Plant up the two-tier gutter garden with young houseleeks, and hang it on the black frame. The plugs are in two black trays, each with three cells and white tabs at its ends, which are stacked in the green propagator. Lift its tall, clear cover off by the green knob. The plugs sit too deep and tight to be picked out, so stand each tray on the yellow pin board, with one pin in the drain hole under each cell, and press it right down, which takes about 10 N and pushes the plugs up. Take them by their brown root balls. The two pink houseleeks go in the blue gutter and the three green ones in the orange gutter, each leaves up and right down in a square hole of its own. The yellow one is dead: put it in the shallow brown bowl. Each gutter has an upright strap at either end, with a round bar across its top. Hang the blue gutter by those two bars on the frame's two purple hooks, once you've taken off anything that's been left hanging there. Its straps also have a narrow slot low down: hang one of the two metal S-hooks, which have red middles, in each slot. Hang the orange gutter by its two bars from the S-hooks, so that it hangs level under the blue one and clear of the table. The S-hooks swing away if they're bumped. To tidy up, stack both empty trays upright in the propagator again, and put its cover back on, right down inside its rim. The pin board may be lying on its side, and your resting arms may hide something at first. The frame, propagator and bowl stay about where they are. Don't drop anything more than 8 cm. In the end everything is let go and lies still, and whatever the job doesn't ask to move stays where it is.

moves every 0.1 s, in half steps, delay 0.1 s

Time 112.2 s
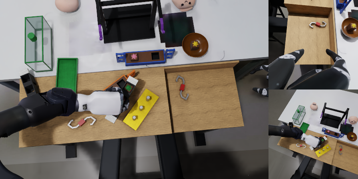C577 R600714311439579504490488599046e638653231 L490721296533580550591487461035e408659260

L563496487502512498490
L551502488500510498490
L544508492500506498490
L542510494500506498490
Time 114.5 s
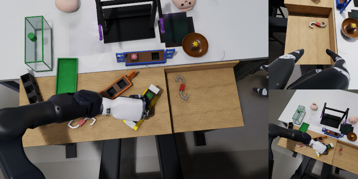C577 R600714311439579504490488599046e638653231 L506729293538580546587486452035e421666268

L498510508492500496490
L498514502
L502510496
L502506496
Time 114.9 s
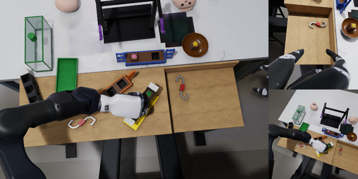C577 R600714311439579504490488599046e638653231 L506730294541580545586483452035e421668268

L502504496
L500502496
L500502496
hold
L500506498
L502508496498500498490
L502508496
L500510498
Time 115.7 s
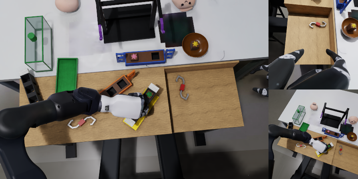C577 R600714311439579504490488599046e638653231 L506731294541580543586482452035e421669268

L500510500
L502510500
L502518498
L502526498
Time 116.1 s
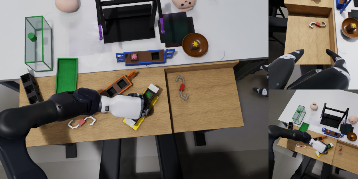C577 R600714311439579504490488599046e638653231 L506733294541580543586481452035e421670268

L500520498
L500524498
L500528496
L500534496
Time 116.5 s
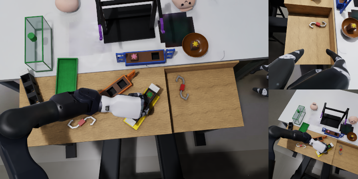C577 R600714311439579504490488599046e638653231 L507733295544578544585479452035e422672268

L496530494
L496532492498500506490
L496528494
L496530494
